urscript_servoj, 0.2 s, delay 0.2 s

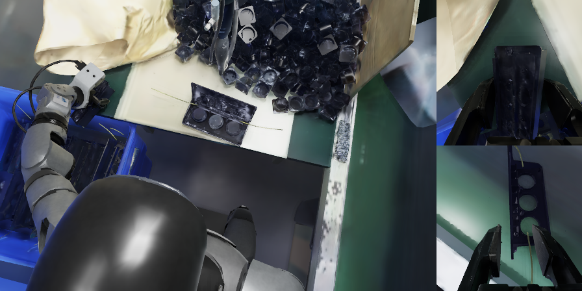R joints 34 -8 -80 38 8 8 53, -159 -437 33, 37 -55 -75, -81 -59 3, 37. L joints -44 57 -37 61 -23 16 -39, 319 363 19, 46 -5 -89, -42 -89 -17, 56. Camera 92 -47 757, 22 6 -97, 24 -97 -1
servoj([0.6002, -0.1467, -1.3913, 0.6555, 0.1414, 0.1328, 0.9178]) # right
rq_move(138) # right
servoj([-0.7634, 0.9896, -0.6378, 1.0633, -0.3972, 0.2756, -0.6803]) # left
rq_move(75) # left

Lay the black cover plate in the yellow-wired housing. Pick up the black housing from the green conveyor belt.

servoj([0.5848, -0.1666, -1.3761, 0.7075, 0.1264, 0.0938, 0.9142]) # right
rq_move(255) # right
servoj([-0.7704, 0.9789, -0.6488, 1.0826, -0.3906, 0.2638, -0.6861]) # left
rq_move(126) # left
